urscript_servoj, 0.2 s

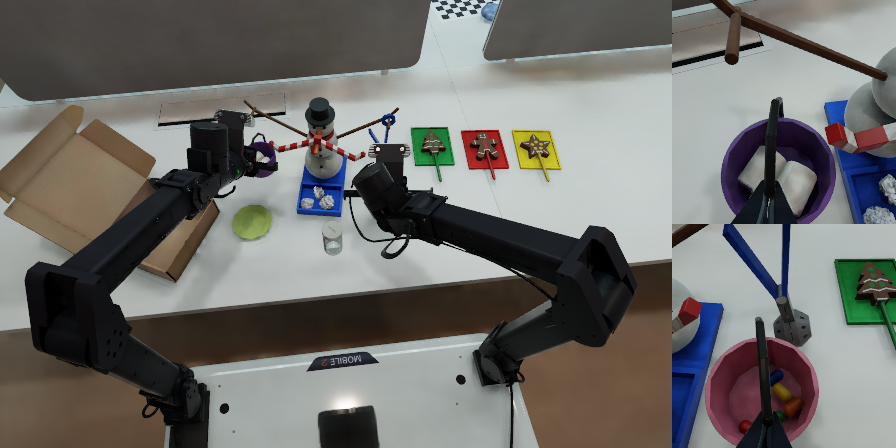R joints 41 85 57 -16 39 31, 370 -136 152, 81 -12 -58, -13 -99 1, 4. L joints -20 91 70 -11 -1 0, 459 144 185, 77 -26 -58, -32 -95 0, 4. Camera -101 5 824, 49 -3 -87, -11 -99 -2
servoj([0.7102, 1.4851, 0.9997, -0.2873, 0.6750, 0.5401]) # right
rq_move(243) # right
servoj([-0.3488, 1.5965, 1.2218, -0.1964, -0.0256, 0.0080]) # left
rq_move(242) # left

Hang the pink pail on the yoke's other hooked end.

servoj([0.6786, 1.5185, 1.0573, -0.2857, 0.6286, 0.4918]) # right
rq_move(255) # right
servoj([-0.3487, 1.5965, 1.2226, -0.1971, -0.0253, 0.0081]) # left
rq_move(255) # left
